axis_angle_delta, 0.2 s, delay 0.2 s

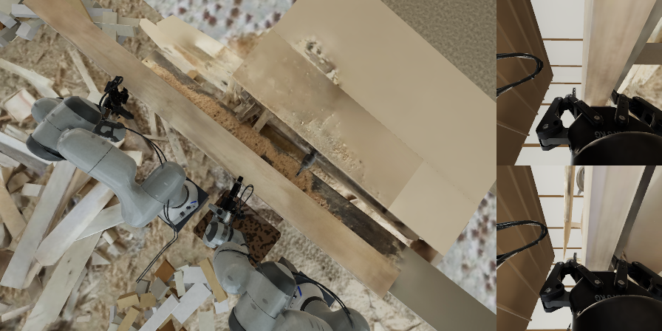R 242 209 33, 98 21 -1, -1 0 -100, 75. L 248 1013 32, 94 34 0, 1 -1 -100, 76. Camera 196 127 1094, 11 9 -99, 63 -78 0

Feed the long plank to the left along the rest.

right position: 0.3 -0.1 0.9; rotation: 0.35 -0.84 -0.41 0.1; gripper: 7.5
left position: 0.3 -0.1 0.9; rotation: 0.21 -0.62 -0.76 0.3; gripper: 7.5
